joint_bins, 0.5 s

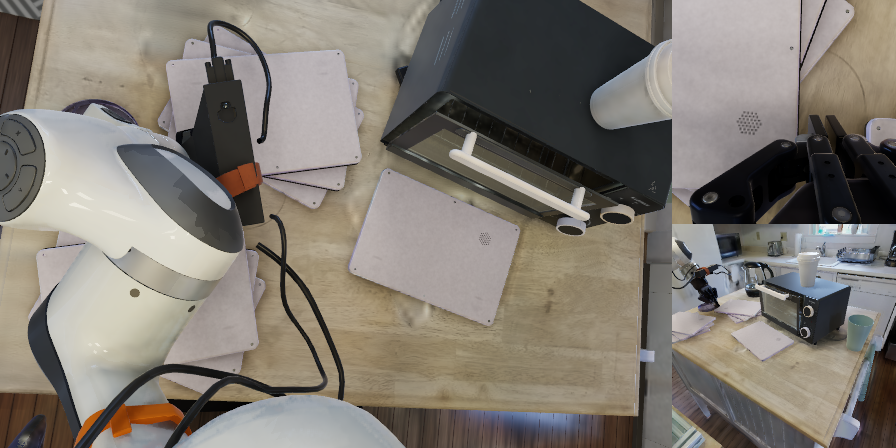R joints 24 26 2 -114 -36 128 -48, 555 170 74, 11 -45 -89, -98 -18 -3, 8. Camera 454 202 735, 7 -26 -96, -3 -97 26

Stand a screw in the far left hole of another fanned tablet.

117 139 144 151 159 131 111 24
